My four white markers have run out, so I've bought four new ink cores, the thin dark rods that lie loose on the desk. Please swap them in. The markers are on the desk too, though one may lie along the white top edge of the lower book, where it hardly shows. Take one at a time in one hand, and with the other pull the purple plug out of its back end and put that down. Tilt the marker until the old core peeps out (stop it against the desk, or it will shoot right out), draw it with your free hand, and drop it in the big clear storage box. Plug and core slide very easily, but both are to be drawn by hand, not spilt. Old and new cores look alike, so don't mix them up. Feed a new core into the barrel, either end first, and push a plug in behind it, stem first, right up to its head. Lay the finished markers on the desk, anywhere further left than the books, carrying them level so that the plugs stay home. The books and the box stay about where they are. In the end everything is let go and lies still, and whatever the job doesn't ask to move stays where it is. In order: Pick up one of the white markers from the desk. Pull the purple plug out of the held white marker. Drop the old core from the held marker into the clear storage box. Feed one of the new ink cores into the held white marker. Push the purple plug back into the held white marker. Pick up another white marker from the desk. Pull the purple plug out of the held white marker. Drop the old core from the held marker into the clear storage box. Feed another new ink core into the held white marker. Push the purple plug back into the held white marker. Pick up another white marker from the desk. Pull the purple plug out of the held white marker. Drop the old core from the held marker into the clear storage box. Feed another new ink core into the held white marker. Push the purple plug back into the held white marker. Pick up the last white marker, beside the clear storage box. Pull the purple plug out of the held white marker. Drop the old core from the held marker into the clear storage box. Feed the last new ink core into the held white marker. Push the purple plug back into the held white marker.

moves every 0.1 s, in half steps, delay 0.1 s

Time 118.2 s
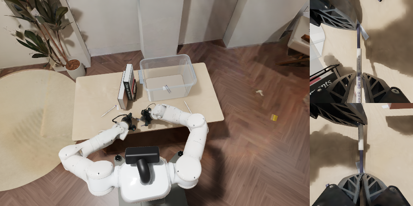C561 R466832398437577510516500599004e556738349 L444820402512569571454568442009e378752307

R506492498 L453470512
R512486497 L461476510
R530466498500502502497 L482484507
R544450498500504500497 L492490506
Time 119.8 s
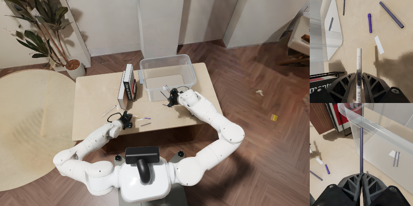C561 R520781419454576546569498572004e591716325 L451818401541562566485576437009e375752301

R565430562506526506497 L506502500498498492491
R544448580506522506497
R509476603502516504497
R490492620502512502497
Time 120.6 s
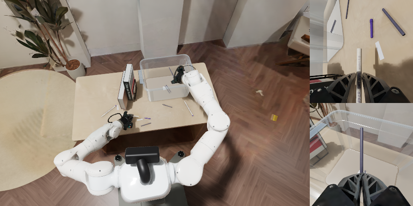C561 R528767459464571561586499552004e574714342 L452819401544561566490576436009e376753301

R497508526
R496508508
R498506498
R496506498
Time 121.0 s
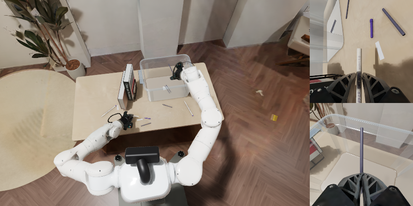C561 R528767462465571561586499551004e568714346 L452819401544561566490576436009e376753301

R496506498
R496506498
R496504498
R498502498
hold
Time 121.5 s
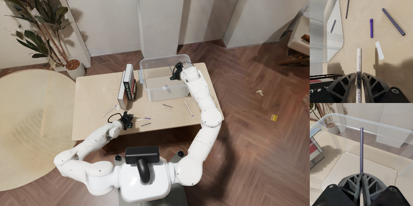C561 R528768462465571561586499551004e568714346 L452819401544561566490576436009e376753301

hold
hold
hold
R500502500500500502519
R500502498500500502519
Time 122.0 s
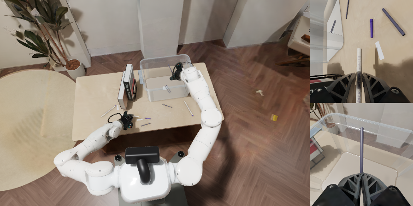C561 R528768462464571561586500551005e568714346 L452819401544561566490576436009e376753301

R505500480500498498507
R508498462500496498500
R512496427498490496500
R515496401496486494500
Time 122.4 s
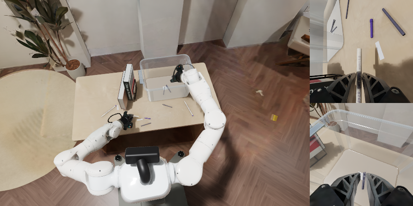C561 R529769454463572559584499554016e576714340 L452819401544561566490576436009e376753301

R518496385496484492500
R516498381496482492500
R500512388496474492500
R485526401495470490500
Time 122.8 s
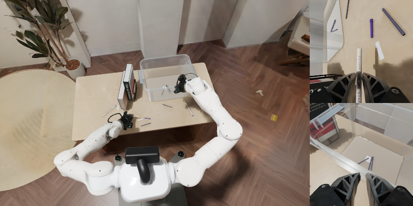C561 R531770430460576551575495566016e588712328 L452819401544561566490576436009e376753301

R462552420493462488500
R443570433493454488500
R431584440493450488500
R427590444491448487500
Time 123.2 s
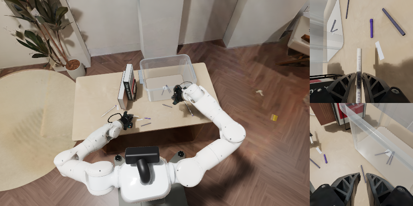C561 R521782416454582534550493586016e589713328 L452819401544561566490576436009e376753301

R429592446491448489500
R431592446492448494500
R431592444492446496500
R431592446492446496500
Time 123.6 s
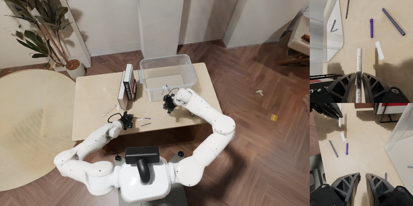C561 R508798406450585513517495598016e581715336 L452819401544561566490576436009e376753301

R431590448494448500500
R433590448494450502500
R448580457494460502500
R460568468496470502500
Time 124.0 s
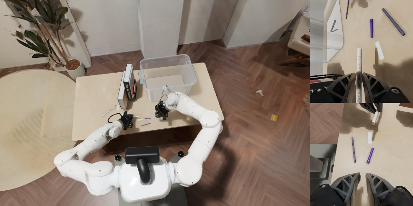C561 R493817395449585489477499597016e568722346 L452819401544561566490576436009e376753301

R481544483498486502500
R490526491498494500500
R498510500
R498504498
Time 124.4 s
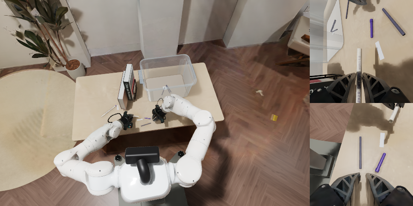C561 R491823393449585485471500596016e563727348 L452819401544561566490576436009e376753301

hold
hold
R494510496
R486518493
R478528491
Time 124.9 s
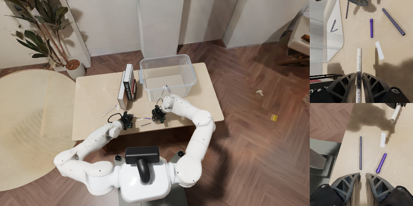C561 R490824392449585484470500595016e562728349 L452819401544561566490576436009e376753301

R477536489
R482536491
R488530493
R494520498
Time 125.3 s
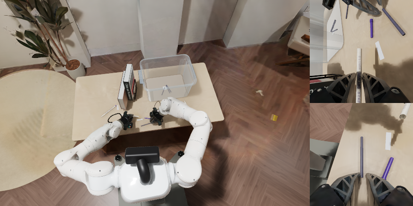C561 R486831390449585484470500595016e558731349 L452819401544561566490576436009e376753301

R498512498
R500506502
hold
R500502500500500500484
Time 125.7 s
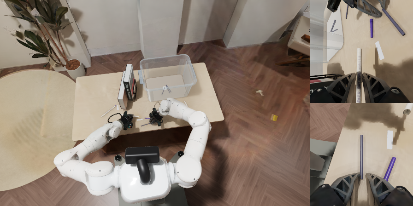C561 R485832390449585484470500595016e558732349 L452819401544561566490576436009e376753301

R500502498500500500484
R500502500500500500495
hold
hold
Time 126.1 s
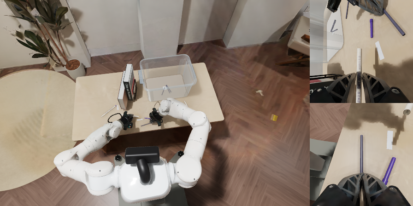C561 R485833390449585484470500595004e558732349 L452819401544561566490576436009e376753301

hold
R500492500
R500484500
R502470502497510510497
R502464506497520518497
R503474512496532532497
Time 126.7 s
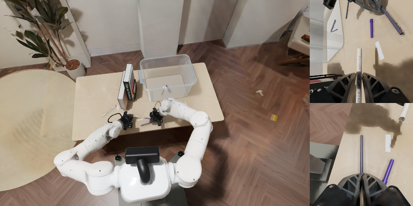C561 R486828391443581487476499597004e563733347 L452819401544561566490576436009e376753301

R501484510496542542497
R508498508496546544497
R502498508498544544497
R494502506498532534497
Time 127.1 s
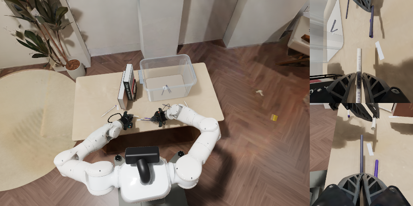C561 R485826394420559508508498600004e572738340 L452819401544561566490576436009e376753301

R488502503499522522497
R484498505499510512497
R486498501
R490496503
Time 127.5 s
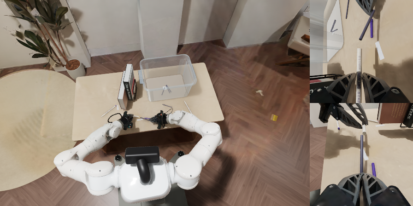C561 R483826394415551514517500599004e575742337 L452819401544561566490576436009e376753301

R494496504
R498496504
R498496504
R498496502
R498496502
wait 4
R498502506
R497504510502498502497
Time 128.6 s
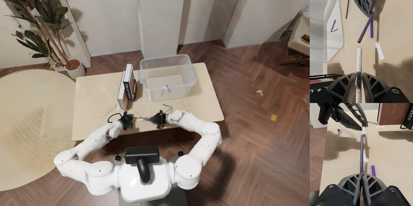C561 R482826394415551515517500599004e574742337 L452819401544561566490576436009e376753301

R496504506
R496504502
R494502500
R496502500
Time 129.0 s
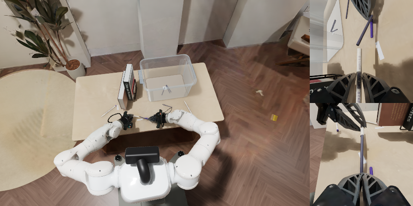C561 R481826395414550514516500599004e572743338 L452819401544561566490576436009e376753301

R496502500
R494502502
R494502502
R496504500
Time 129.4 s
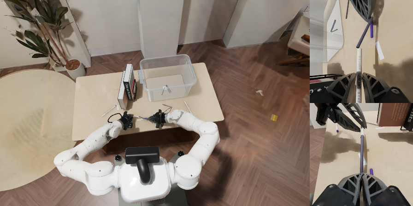C561 R480826396414550514516500599004e572743338 L452819401544561566490576436009e376753301

R496504500
R496504500
R496504500
R496504500
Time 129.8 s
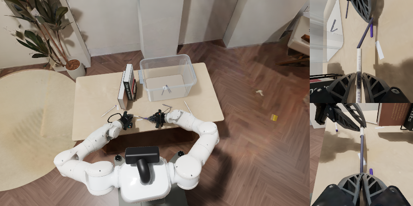C561 R480827396415550514516500599004e571743339 L452819401544561566490576436009e376753301

R498500498498500496497
R498496498498500492497
R502488500499498484497
R504484500497498476496
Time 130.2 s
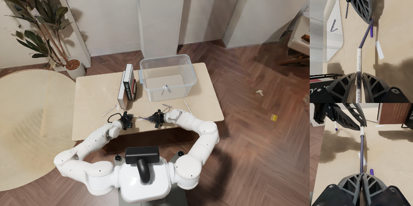C561 R479827396418556513516500599004e571741339 L452819401544561566490576436009e376753301

R504478500495498472497
R504476500495498472497
R502476500497500472497
R498476502497500472496
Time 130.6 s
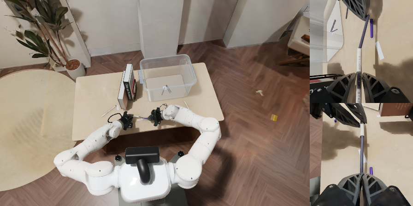C561 R480823396432572511517501599004e571734342 L452819401544561566490576436009e376753301

R496476502497498476497
R494478504497498478497
R494484502497498484497
R492488502499498488497
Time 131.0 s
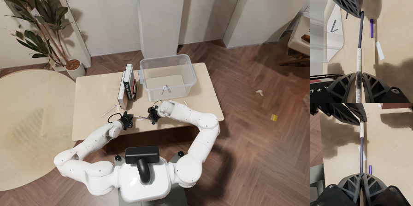C561 R480820396443582509516501599004e569728345 L452819401544561566490576436009e376753301

R496496502500500494497
hold
hold
hold
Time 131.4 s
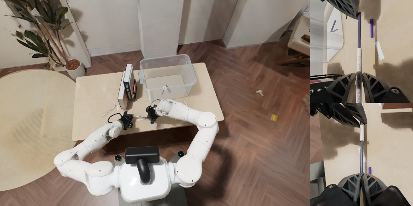C561 R479819396446584508516500599004e566727346 L452819401544561566490576436009e376753301

R490500501
R480500503
R464500506
R456500508
R451500509
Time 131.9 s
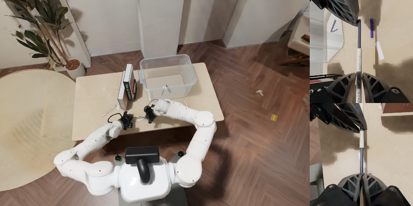C561 R474819397446584508516500599004e564727348 L452819401544561566490576436009e376753301

R454500508
R466500506
R476500505
R490502503
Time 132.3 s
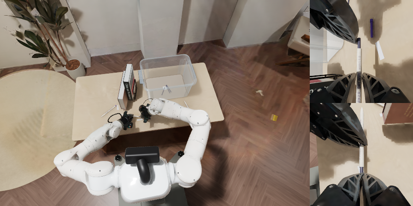C561 R466819398446584508516500599004e557729350 L452819401544561566490576436009e376753301

R496500502
R500500502500500500518
R500500502500500500518
R500500500500500500513
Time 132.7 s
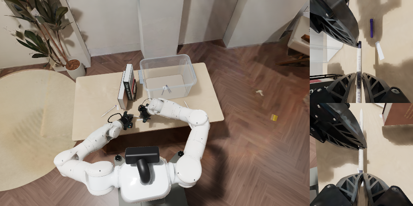C561 R465819399446584509516500599019e556729350 L452819401544561566490576436009e376753301

hold
hold
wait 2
R510502499
R518502497
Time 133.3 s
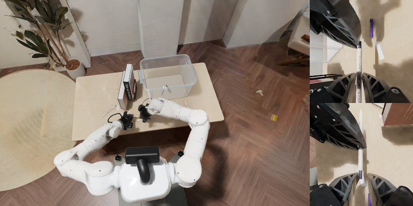C561 R465819398446584508516500599020e558729350 L452819401544561566490576436009e376753301

R548504499 L500500500500500494491
R572504500500502496500 L502498500499500486491
R594508505498504494500 L500498500495500474491
R598508505498502494500 L500496502494500464491
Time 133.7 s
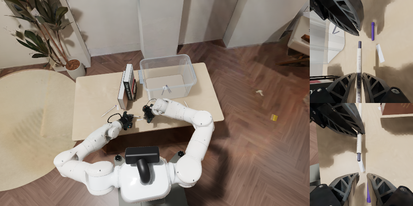C561 R475819398447585508516500599020e563728348 L453818401550558565496576435009e376753300

R586516507500502494500 L496500502492498460491
R564518505500502494500 L496500502492498460491
R536516502 L498500502495498472491
R518512503 L498500504497498482491
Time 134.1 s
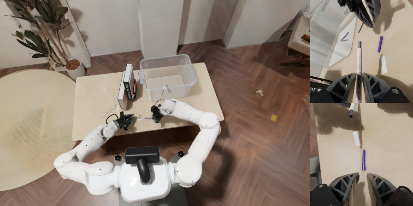C561 R490822398451587508517500599020e569726345 L454818401565544562518571432009e376755298

R508508502 L500500502499500490491
R508506500
R506504500
R504502500
